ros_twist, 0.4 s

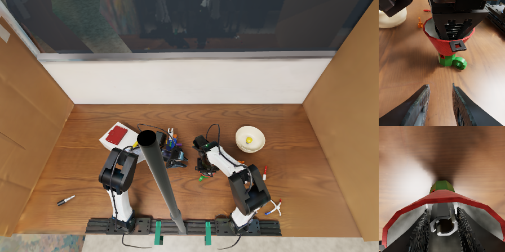R 258 -120 77, 2 -1 -100, 2 -100 2, 35. L 292 -5 88, -16 -87 -46, -98 18 0, 25. Camera -91 -44 1017, 55 2 -83, 1 -100 -1

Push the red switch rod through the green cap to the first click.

right_twist: {linear: {x: -0.006, y: 0.002, z: 0.066}, angular: {x: 0.00, y: 0.00, z: 0.00}}
right_gripper: {position: 0.035}
left_twist: {linear: {x: 0.000, y: 0.000, z: 0.000}, angular: {x: 0.00, y: 0.00, z: 0.00}}
left_gripper: {position: 0.026}
